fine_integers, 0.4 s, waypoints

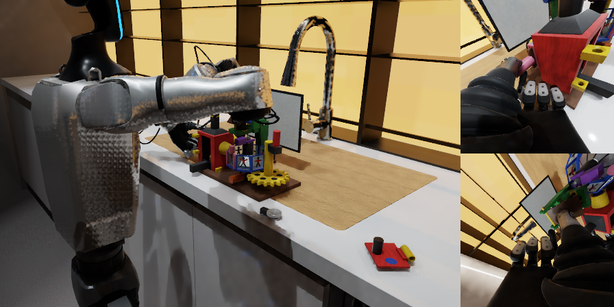R 335 -13 212, 69 0 -73, -51 -70 -49, 25, tips -6 -76 142, -5 -116 143, 3 -82 91, 19 -84 92, 32 -91 85. L 396 162 69, 83 -55 13, 13 -3 -99, 14, tips -1 88 136, -1 118 138, 6 89 85, 19 95 85, 32 100 78. Camera -221 -670 378, 60 73 -33, 77 -64 0
33524,-1256,21159,-24725,10306,-9863,2529,-569,-7552,14170,-458,-11605,14283,336,-8221,9104,1871,-8408,9191,3195,-9104,8452,39566,16243,6855,-7645,15092,-16742,1420,-119,8818,13557,-74,11779,13786,582,8874,8514,1892,9521,8451,3227,9998,7834

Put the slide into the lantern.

33551,-1277,21144,-24723,10316,-9865,2774,-562,-7625,14153,-436,-11533,14259,337,-8219,9108,1871,-8408,9190,3195,-9104,8452,39596,15343,6881,-7585,15125,-16719,0,-132,8789,13571,-72,11770,13782,586,8871,8523,1889,9524,8439,3227,9998,7833
